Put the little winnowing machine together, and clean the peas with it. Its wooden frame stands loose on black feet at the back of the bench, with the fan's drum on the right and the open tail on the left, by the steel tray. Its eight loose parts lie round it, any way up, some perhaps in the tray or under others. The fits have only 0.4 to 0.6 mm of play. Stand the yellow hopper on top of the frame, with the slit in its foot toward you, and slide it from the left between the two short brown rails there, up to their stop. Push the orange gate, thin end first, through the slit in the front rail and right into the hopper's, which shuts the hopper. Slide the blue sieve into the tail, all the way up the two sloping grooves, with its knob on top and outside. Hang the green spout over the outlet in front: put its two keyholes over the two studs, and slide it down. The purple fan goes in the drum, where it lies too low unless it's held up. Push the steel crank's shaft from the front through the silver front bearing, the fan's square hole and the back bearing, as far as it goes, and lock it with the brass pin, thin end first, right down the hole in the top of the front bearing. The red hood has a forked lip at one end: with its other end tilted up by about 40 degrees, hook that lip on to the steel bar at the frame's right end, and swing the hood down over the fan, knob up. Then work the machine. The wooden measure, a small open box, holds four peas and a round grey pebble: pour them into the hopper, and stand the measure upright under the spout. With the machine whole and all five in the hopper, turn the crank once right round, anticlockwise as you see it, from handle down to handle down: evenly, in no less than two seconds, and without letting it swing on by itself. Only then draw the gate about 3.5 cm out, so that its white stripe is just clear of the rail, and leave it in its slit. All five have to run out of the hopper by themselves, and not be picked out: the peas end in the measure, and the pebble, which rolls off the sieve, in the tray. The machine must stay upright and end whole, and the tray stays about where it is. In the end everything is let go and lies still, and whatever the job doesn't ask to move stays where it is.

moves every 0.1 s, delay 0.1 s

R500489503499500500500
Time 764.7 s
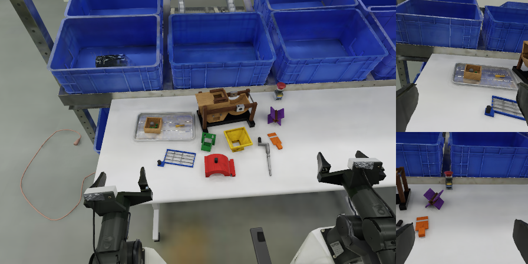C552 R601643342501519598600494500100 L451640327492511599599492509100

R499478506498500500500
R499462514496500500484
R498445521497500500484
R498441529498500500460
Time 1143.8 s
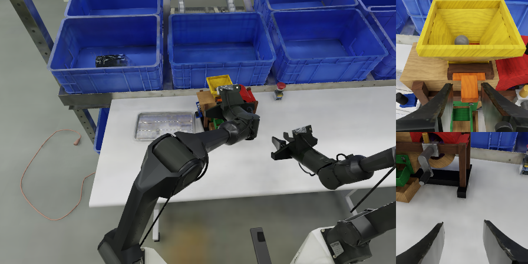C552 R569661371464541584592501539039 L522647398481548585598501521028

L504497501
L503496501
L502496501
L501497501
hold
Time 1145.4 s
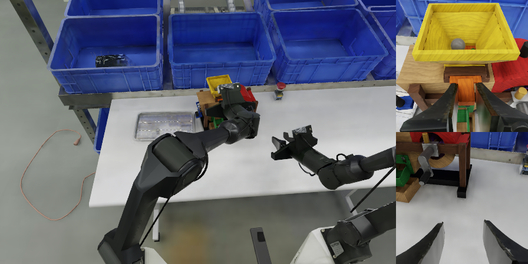C552 R569661371464541584592501539039 L523646398482548586598500520017

L500500500500500500495
L499500500500500500495
L500500500500500500495
L500500498500500500509
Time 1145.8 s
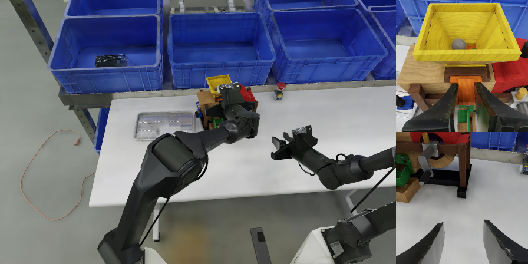C552 R569661371464541584592501539039 L523646398482549586598500521016

L500500497
L500500496
L500500495
L500500494
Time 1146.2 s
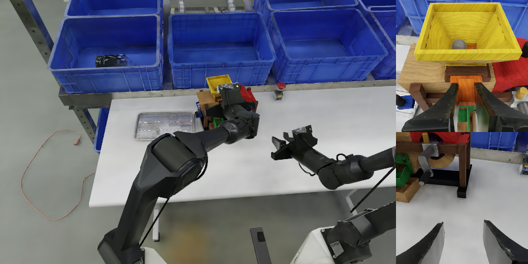C552 R569661371464541584592501539039 L523646398482549586598499521016

L500500494
L500500494
L501500494
L500500495
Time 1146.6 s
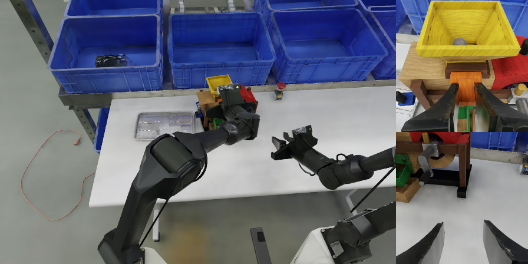C552 R569661371464541584592501539039 L523646397483549585598499520016

L500500495
L500500495
L500500495
L500500496
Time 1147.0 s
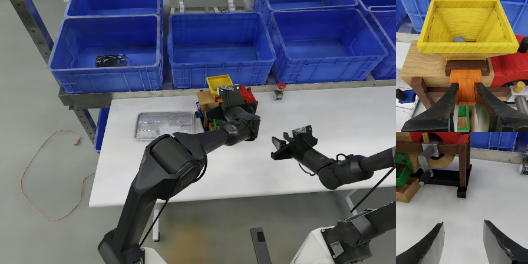C552 R569661372464541584592501539039 L523646396483549585598498520016

L500500496
L500500495
L500500495
L500500496
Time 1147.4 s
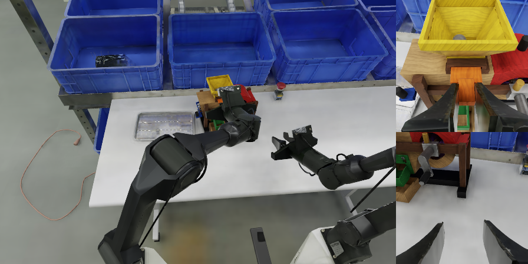C552 R569661372464541584592501539039 L524646395483549585598498521016

L500500497
L500500496
L500500496
L500500496
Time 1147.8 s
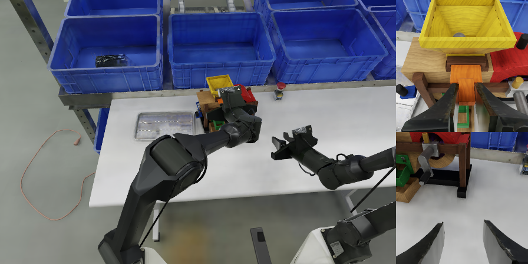C552 R569661372464541584592501539039 L524646394483549585598498521016

L500500497
L500500497
L500500497
L500500496
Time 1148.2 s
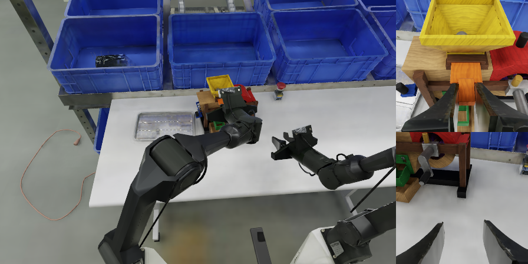C552 R569661372464541584592501539039 L524646394483549585598498521016

L500500496
L500500496
L500500497
L500500497
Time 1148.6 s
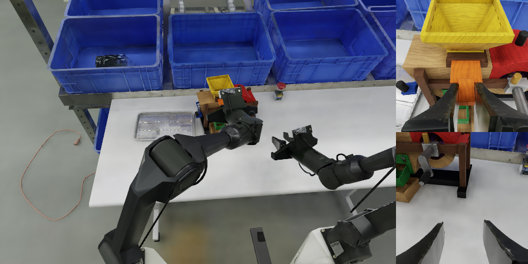C552 R569661372464541584592501539039 L524646393483549585598498521016

L500500497
L500500496
L500500496
L500500496
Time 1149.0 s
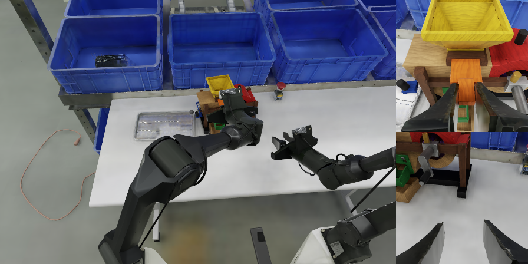C552 R569661372464541584592501539039 L524646392483549585598498521016

L500500497
L500500497
L500500497
L499500497
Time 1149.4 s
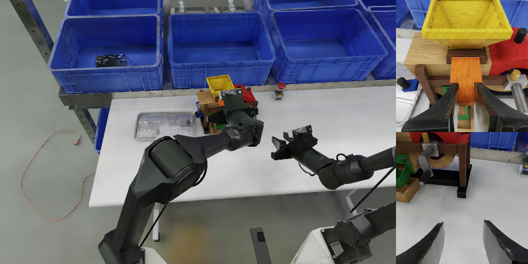C552 R569661372464541584592501539039 L524646392483549585598498521016

L500500496
L500500496
L500500497
L500500497
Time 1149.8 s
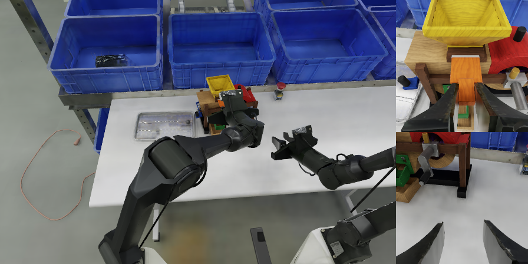C552 R569661372464541584592501539039 L525646391483549585598498521016

L500500497
L500500497
L500499497
L499500497
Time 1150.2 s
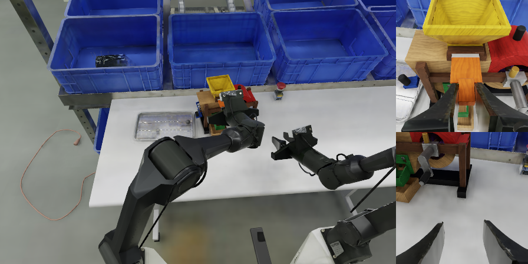C552 R569661372464541584592501539039 L525646390483549585598498521016

L499500498
hold
hold
hold
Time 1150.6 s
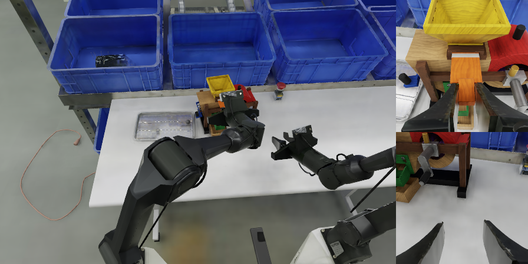C552 R569661372464541584592501539039 L525646390483549585598498521016

hold
hold
hold
hold
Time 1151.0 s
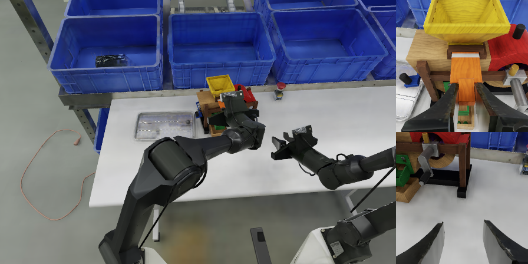C552 R569661372464541584592501539039 L525646390482549586598499521016

hold
hold
hold
hold
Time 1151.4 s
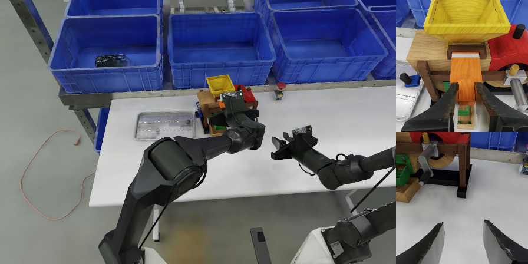C552 R569661372464541584592501539039 L525646389482549586598499521016

hold
L500499500500499500514
L500500500500499500511
L501500500500500500506
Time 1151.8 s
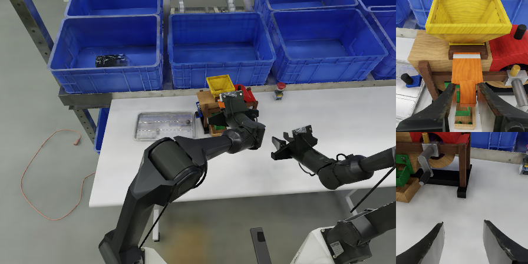C552 R569661372464541584592501539039 L524646389481548585598500522024

L502500500
L503500500
L503500500
L504496492
L505493484
L505491478498502500500
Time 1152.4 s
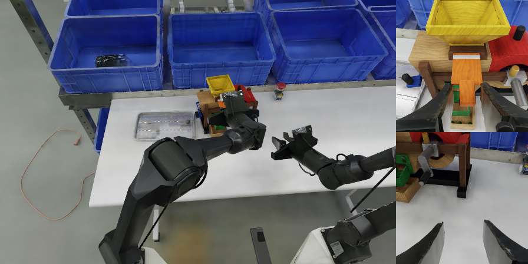C552 R569661372464541584592501539039 L525645389482548586598499521027

L502491476496502500500
L494492478492505501540
L489493480488508502540
L484491485489508501540
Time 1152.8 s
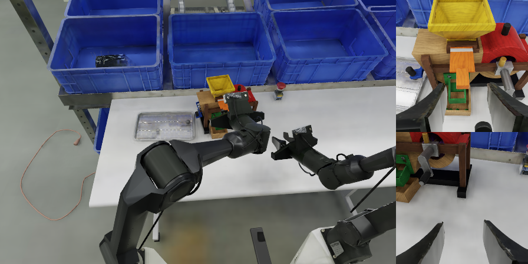C552 R569661372464541584592501539039 L526641382485551585599500517050

L482489489492507499521
L482491494495503498508
L485493497497502498500
L493499499497502498500
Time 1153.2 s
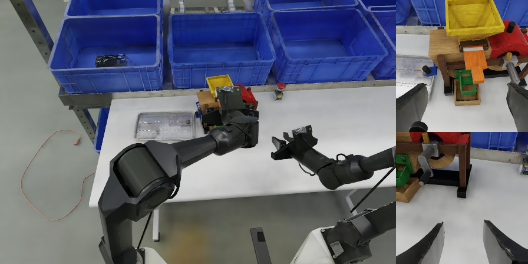C552 R569661372464541584592501539039 L521635378490557582599501512080

L498504500497502499500
L502507500498502499500
L503507500498502499500
L503507500498502499500
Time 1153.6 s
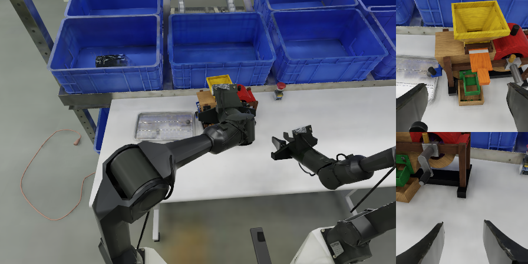C552 R569661372464541584592501539039 L519634378490557581599500512080

L503506501
L502506500
L501505500
L501503500
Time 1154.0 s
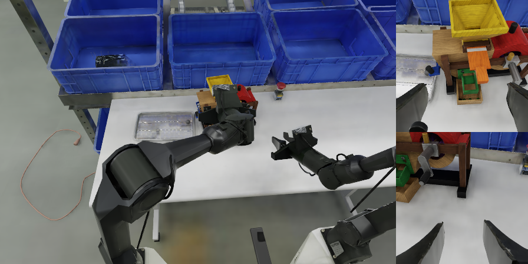C552 R569661372464541584592501539039 L519635378491558581599500511080

hold
hold
hold
hold
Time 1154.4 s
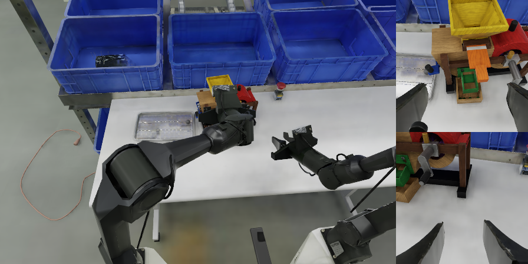C552 R569661372464541584592501539039 L520635378492559581599500510080

hold
hold
hold
hold
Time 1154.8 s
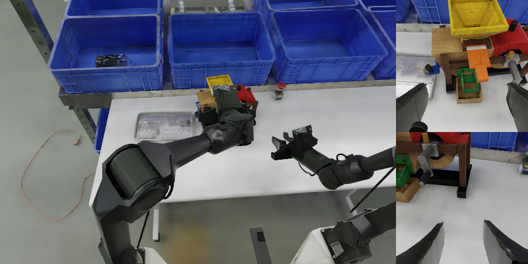C552 R569661372464541584592501539039 L520635378492559581599500510080

hold
hold
hold
hold
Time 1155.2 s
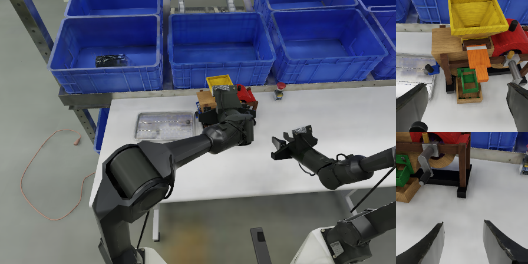C552 R569661372464541584592501539039 L520635378492559581599500510080

hold
hold
hold
hold
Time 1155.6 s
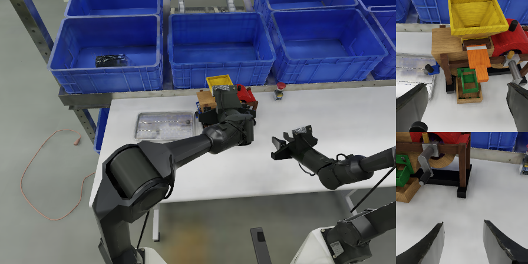C552 R569661372464541584592501539039 L520635378492559581599500510080

done
